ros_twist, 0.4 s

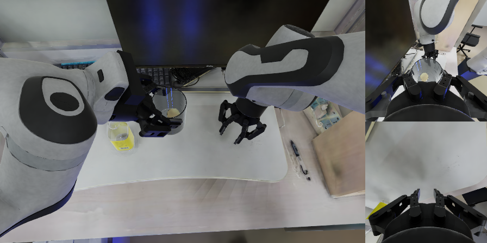R 401 -174 128, -29 32 -90, -66 -75 -6, 40. L 407 -5 323, 17 -75 -64, -97 -23 0, 73. Camera 149 2 803, 41 -5 -91, -11 -99 1

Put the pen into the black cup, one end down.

right_twist: {linear: {x: -0.017, y: -0.145, z: 0.009}, angular: {x: -0.10, y: -0.11, z: 0.59}}
right_gripper: {position: 0.040}
left_twist: {linear: {x: -0.031, y: -0.133, z: -0.050}, angular: {x: 0.00, y: 0.00, z: 0.00}}
left_gripper: {position: 0.038}
